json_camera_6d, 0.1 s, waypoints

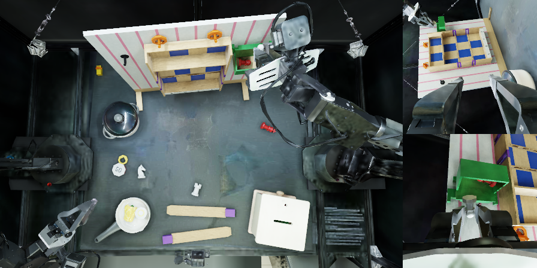R 141 -192 544, -30 -71 64, -94 35 -6, 14. L -296 187 637, 77 -61 21, -14 16 98, 30. Camera 855, 1 -11 -99
{"right": {"position": [0.141, -0.192, 0.544], "rotation": [0.180, 0.616, 0.767, -0.937, 0.346, -0.058], "gripper": 0.014}, "left": {"position": [-0.296, 0.187, 0.637], "rotation": [0.625, 0.779, -0.044, -0.136, 0.164, 0.977], "gripper": 0.030}}

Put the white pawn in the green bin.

{"right": {"position": [0.141, -0.187, 0.557], "rotation": [0.195, 0.618, 0.762, -0.934, 0.354, -0.048], "gripper": 0.000}, "left": {"position": [-0.296, 0.187, 0.637], "rotation": [0.621, 0.783, -0.042, -0.136, 0.161, 0.978], "gripper": 0.030}}
